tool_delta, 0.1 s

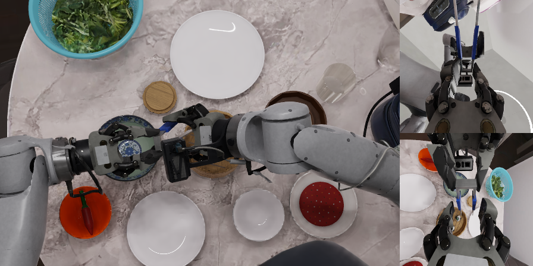R -50 909 206, -77 61 16, -16 -44 89, 60. L -79 867 180, 98 7 19, -14 -42 89, 27. Camera 1153, 0 98 22, 100 0 0

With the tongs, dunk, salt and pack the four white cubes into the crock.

R500498518501501500499 L500500500500500500483
